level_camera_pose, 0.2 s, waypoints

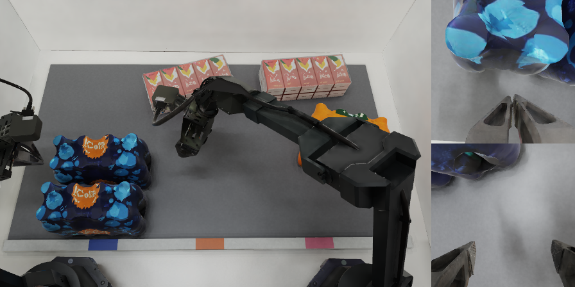R -58 724 337, -37 92 -14, 24 24 94, 66. L -400 713 282, 37 93 -3, 8 -6 -99, 0. Camera 852, 1 91 42, 100 -1 0
R486681334463592486524524594066 L400678321537593497508494401000

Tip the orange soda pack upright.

R509680345475594479550532580067 L399671321527596498512494401000
